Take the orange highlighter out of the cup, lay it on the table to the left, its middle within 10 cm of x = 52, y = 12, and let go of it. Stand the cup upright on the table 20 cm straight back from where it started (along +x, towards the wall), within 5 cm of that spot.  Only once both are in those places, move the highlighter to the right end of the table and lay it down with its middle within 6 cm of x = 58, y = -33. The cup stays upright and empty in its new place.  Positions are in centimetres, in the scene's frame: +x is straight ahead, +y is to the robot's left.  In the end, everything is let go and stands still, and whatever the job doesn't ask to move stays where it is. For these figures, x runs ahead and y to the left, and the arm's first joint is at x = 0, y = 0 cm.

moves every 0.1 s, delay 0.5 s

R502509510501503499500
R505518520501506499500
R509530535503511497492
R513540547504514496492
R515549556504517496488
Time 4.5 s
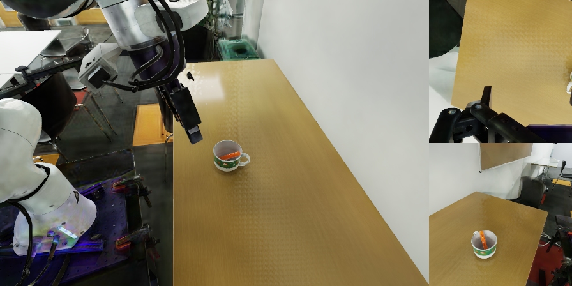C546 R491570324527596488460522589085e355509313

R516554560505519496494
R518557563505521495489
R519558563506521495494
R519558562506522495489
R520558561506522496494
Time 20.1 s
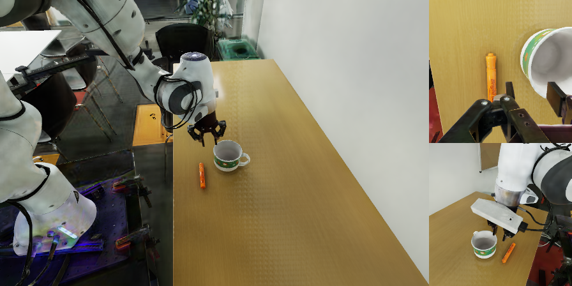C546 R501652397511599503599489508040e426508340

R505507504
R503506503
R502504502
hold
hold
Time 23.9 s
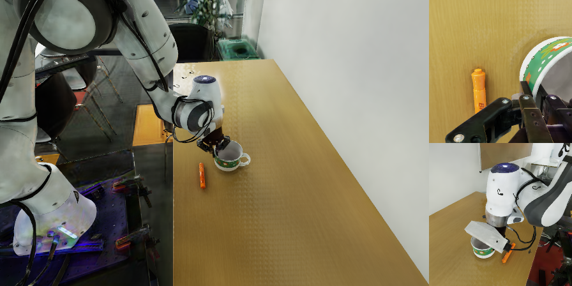C546 R506670398510599501599490509007e441519348

R500494499
R500488499
R500480499
R500472499
R500472499
R499474499
R497478499
R495481498
R495483498
R495483498
R496484498
R496488498
R496494497
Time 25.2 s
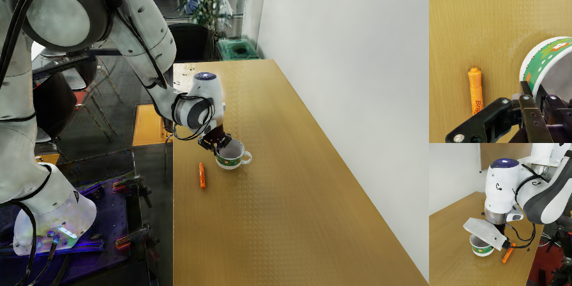C546 R507667399511599501599489508006e440518347

R497499498
R498502499
R500503501
R502502502
R503501502
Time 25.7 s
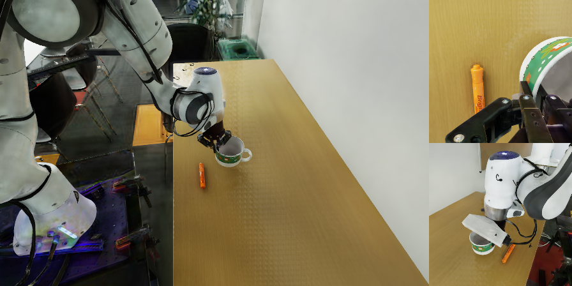C546 R506663399510599501599490508006e438516346

R503501502
R503501502
R503501502
R503501502
R503501502
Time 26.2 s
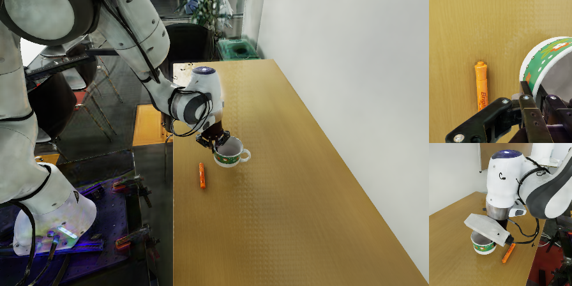C546 R505663398510600500599490509006e437515346

R514501506
R524501511
R541502517
R553504521
R563505525
R568507527
R570509529
R571511530
R567515528
R562519527
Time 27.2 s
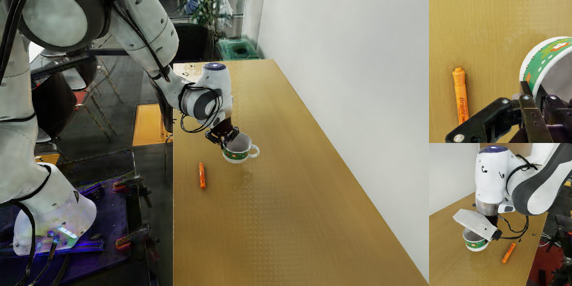C546 R518660403511599501599489508006e442520347

R549524523
R537527519
R523527514
R513526510
R506521507
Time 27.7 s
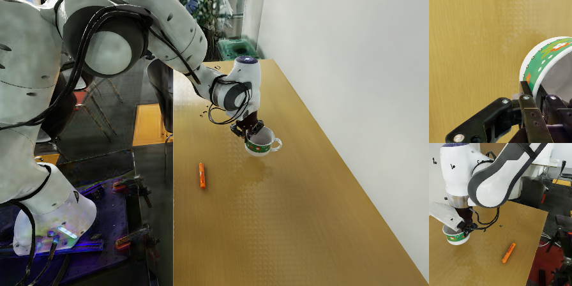C546 R543660411511599502599489508006e452532351

R503516504
R502511502
R501508501
R501506501
R500506500
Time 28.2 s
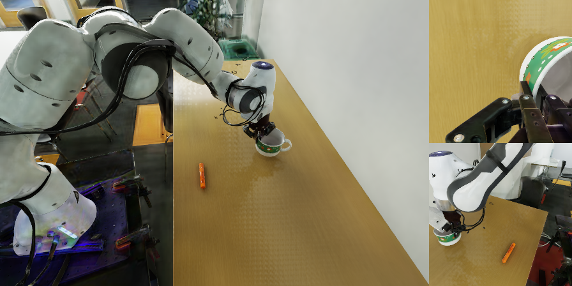C546 R552667415510599503599489508006e459543354

R499506500497500501534
R499507500497500501534
R499507500498500500531
R498509499498500501523
R497509497499500501515
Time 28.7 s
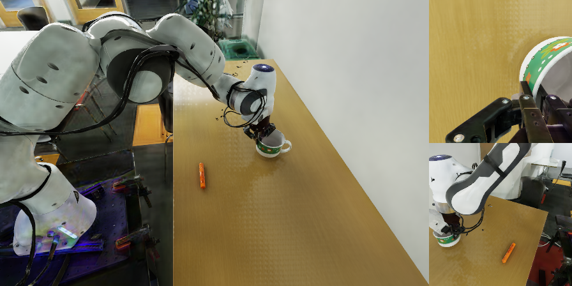C546 R553669416511599503599489508006e460546355

R498507497499501501506
R500504498
R500500499
hold
R499498500
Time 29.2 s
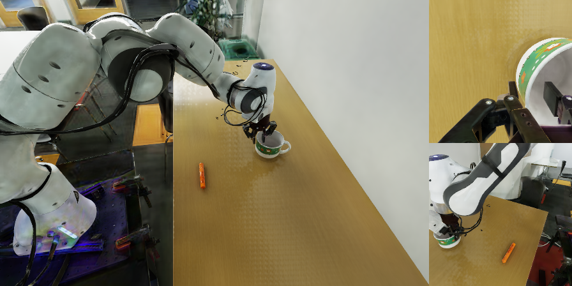C546 R552669416510599501599490509040e460546356

hold
hold
hold
hold
hold
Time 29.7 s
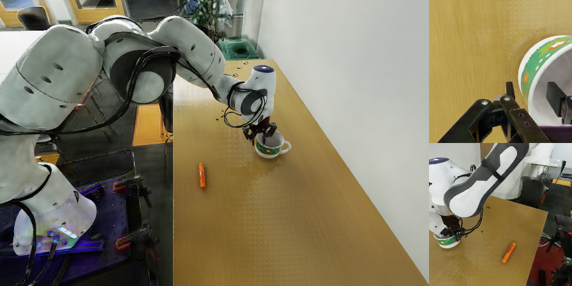C546 R553670416510600500599490508040e460547357

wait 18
R501488501
R501476501
R499458500
R497444499
R475448488500499502500
R455458476500498503500
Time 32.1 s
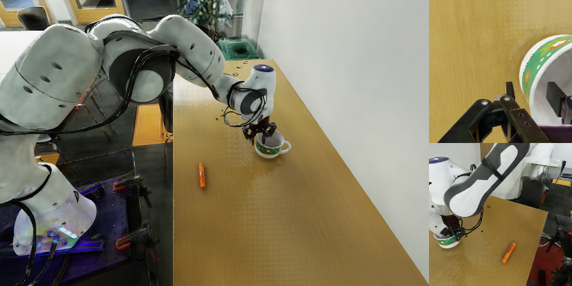C546 R552670416510600500599490508040e459545356

R434481464500497504505
R423498456500497505505
R420509453501497504505
R420513453502497503500
R422514455502496502500
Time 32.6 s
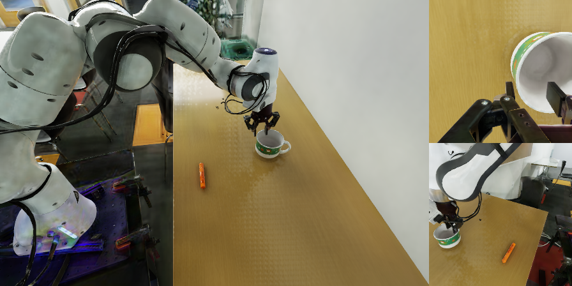C546 R550653415510599500599490507040e454536354

R424513458503496502500
R432513462503496501500
R439513466503496501500
R451515473503496500500
R460516478503496500500
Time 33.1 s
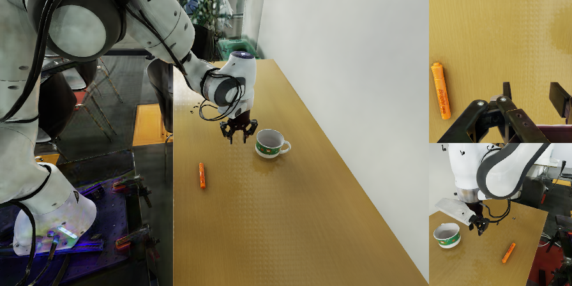C546 R525656401503600497600497507046e443521348

R475519486503497499500
R486520491503497498500
R498514497502497498500
R506508502502497498500
R511504506502496497500
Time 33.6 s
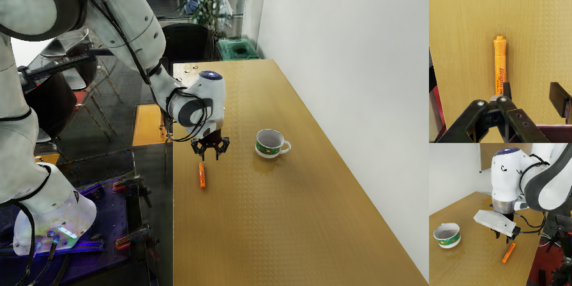C546 R496665385498600497600502508046e434513343

R513503507502496497500
R513503507502496497500
R512503507502496497500
R511504506501496498500
R508504504
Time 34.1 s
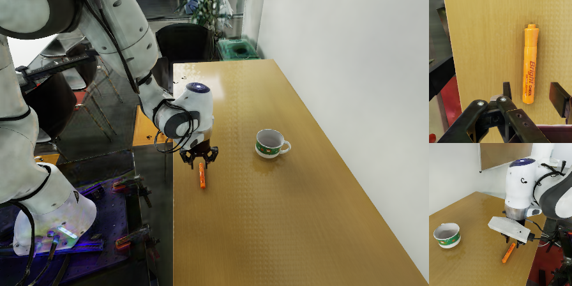C546 R490669382497600498600503508046e434512342

R506503503
R504502503
R502500502
hold
hold
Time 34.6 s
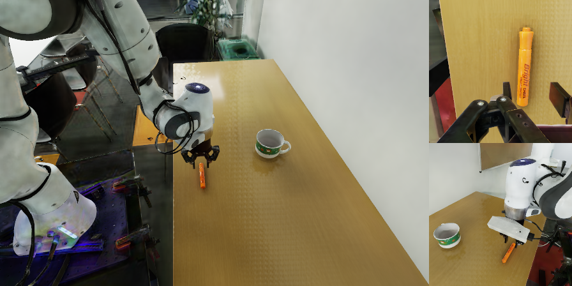C546 R492669383499600500599501511046e434513343

hold
R499499498
hold
hold
hold
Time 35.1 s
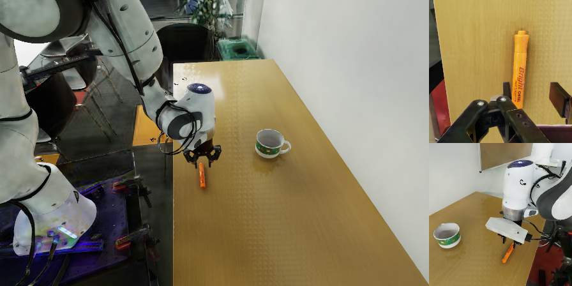C546 R493670384500600500599500512046e436514344

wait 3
R499509499
R499519499
R499530499
R500538502
R501538504
R503535505
R505527506
R506521506
R506513506501503499500
R505508506501503499500
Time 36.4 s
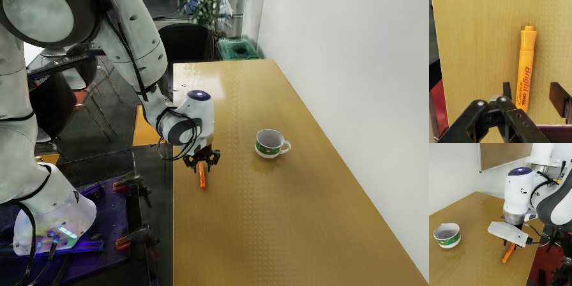C546 R492676382499600499599501513046e439517345

R504505505501503499500
R504504505
R503504505501502499460
R502504504501502499460
R501503503500501499460
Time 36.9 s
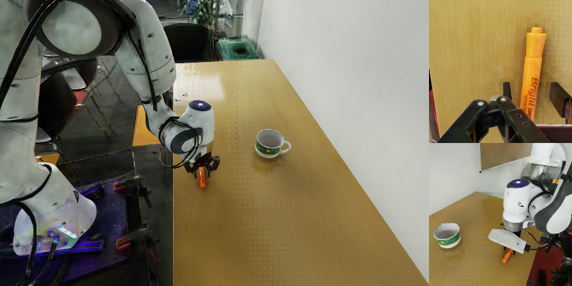C546 R492684382498600499599502513046e444522349

R501502501500501500466
R500501500500500500475
R501500500500500500483
R500500499500500500483
R500500499500500500483
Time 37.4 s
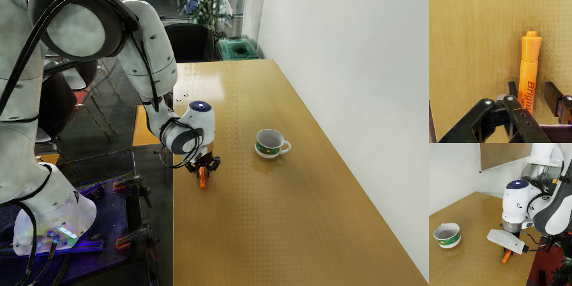C546 R493685383499600500599501512030e445523349

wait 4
R500489500
R500478500
R499466500
R498456499
R494462497
R490471496
R488482494
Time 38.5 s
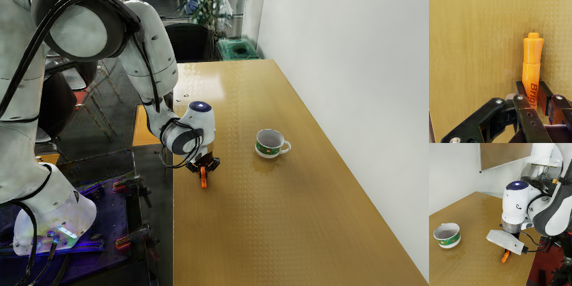C546 R493685383500600500599500511017e445523349

R487489495500500503490
R488492495500500503490
R490492496
R492491497
R496492497
